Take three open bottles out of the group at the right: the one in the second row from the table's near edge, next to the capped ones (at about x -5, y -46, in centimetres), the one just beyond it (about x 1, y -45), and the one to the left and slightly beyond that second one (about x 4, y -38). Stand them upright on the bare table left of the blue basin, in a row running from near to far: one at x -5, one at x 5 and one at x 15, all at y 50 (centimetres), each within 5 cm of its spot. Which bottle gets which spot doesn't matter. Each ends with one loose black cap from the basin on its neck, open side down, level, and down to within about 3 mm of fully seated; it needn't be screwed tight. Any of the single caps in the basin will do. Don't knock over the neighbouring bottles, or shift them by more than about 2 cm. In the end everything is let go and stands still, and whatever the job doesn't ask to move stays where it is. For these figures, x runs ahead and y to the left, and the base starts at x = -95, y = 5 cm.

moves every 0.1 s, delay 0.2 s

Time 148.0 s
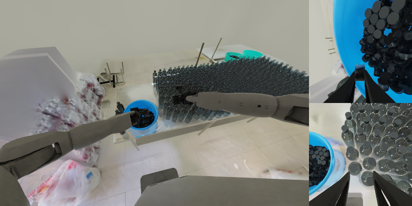C551 R543637370487577562598501520044e647573293 L455672365486570571514572432016e391590258 E489550

L504533506500500500500
L503527505500501500500
L503519506e512521496
L502513505501500501500e509519494
L502513500
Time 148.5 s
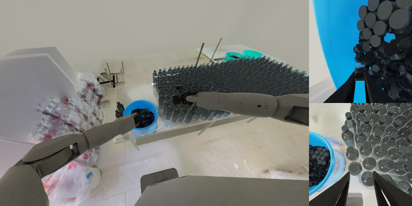C551 R543637370487577562598501520044e647573293 L455685372486567573513574434016e398602259 E489550

L504519493
L503513496
L502508499e503509496
L501506500e503510495
L502509498
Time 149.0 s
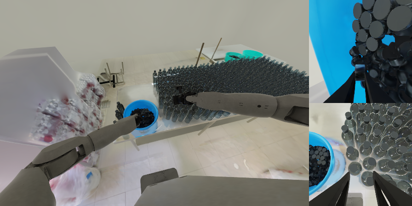C551 R543637370487577562598501520044e647573293 L455690373485566573513575435016e402607257 E489550

L502510496
L502506498
R500498500 L502501499
L502500500
L502499500
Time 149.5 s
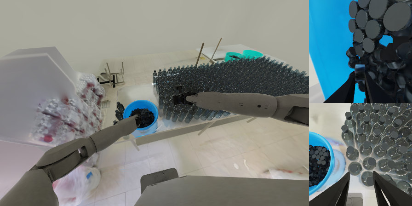C551 R543637370487577562598501520044e647573293 L455693373485566573513575435016e404610256 E489550

R500498500 L502499499
R500498500 L502499499
L502499499
R500498500
R500498500
hold
R500498500
R500498500
hold
hold
R500498500
R500498500
R500498500
hold
R500498500
hold
hold
R500498500
R500498500
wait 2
R500498500 L500501500
L500504499
L501504498
L501504498
L500504498
L500502499
L499503500
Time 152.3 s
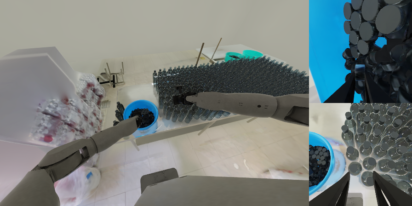C551 R543637370487577562598501520044e647573293 L456696372485567573513575435016e404611255 E489550

R500498500 L499503501
L499502501e503504496
L500502500e503504496
R500498500 L500503499
R500498500 L500503500
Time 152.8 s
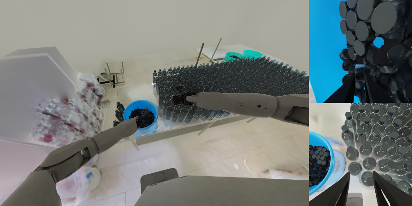C551 R543637370487577562598501520044e647573293 L456698372485566573513575435016e405613255 E489550

R500498500 L500502501
L500501500
L500501500
R500498500 L499501501
L499502501
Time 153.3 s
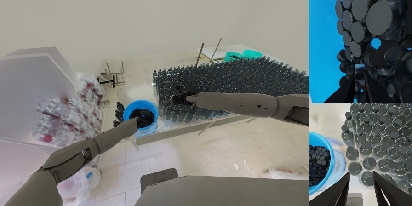C551 R543637370487577562598501520044e647573293 L456699372485567573513575435016e407614254 E489550

L499502500
L500503499
R500498500 L499504499
L500500500500500500500
L500500500
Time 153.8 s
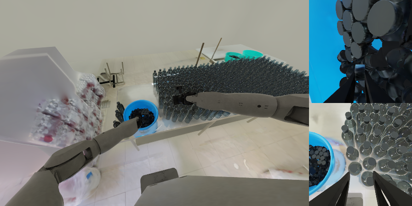C551 R543637370487577562598501520044e647573293 L456700373485565574512576436016e407614255 E489550

hold
R500498500
L500500499500500500514
hold
L499500499500500500496
R500498500 L500503497498500500491
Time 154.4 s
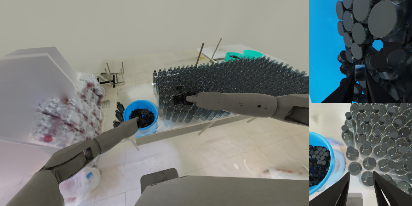C551 R543637370487577562598501520044e647573293 L456699373485564575512576437023e407615255 E489550

R500498500 L499501498499500500495
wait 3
L500498499
L500497498
L500495496500500500505
L501494495500500500505
R499498500 L502491494500500500508
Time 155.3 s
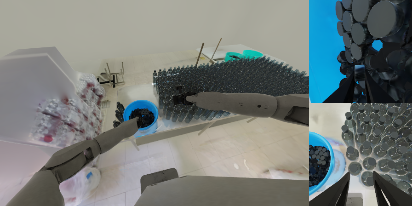C551 R543637370487577562598501520044e647573293 L457700373485565574512576436018e407615255 E489550

L500489495501499500506
L499486496502499500510
L500486495502500500508
L500480494502500500506
L499475493
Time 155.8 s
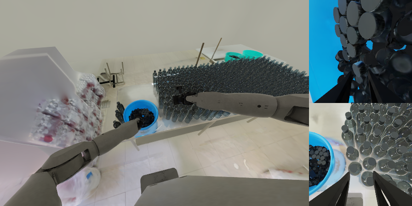C551 R543637370487577562598501520044e647573293 L459699368486567573512575435031e405614253 E489550

L498475498500499499500
L497479503497498497500
L497481508494496494500
L496481511493495491500
L498482512492495490500
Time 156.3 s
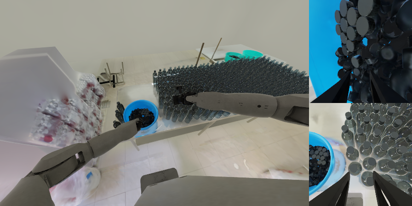C551 R543637370487577562598501520044e647573293 L459695363487572569516570430034e402612251 E489550

L497486510491495490500
L496487511490495490500
L496486513491494490500
L497484514491494491500
L498485514491495491500
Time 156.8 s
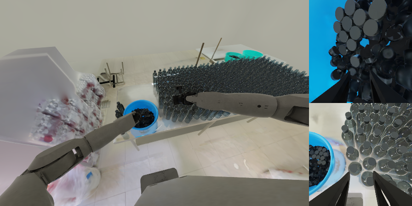C551 R543637370487577562598501520044e647573293 L459693364496586551534549420034e401608255 E489550

L501485513491495490500
L500485514491495490500
R500498500 L499487513490495490500
L498488513491494490500
L500488513491494490500
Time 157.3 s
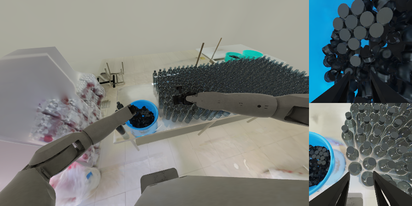C551 R543637370487577562598501520044e647573293 L458691366509594532549524416034e402605260 E489550

L500490511491495490500
R501498500 L500494512494496493500
R500498500 L500499512497498496500
L501498510
L502498508
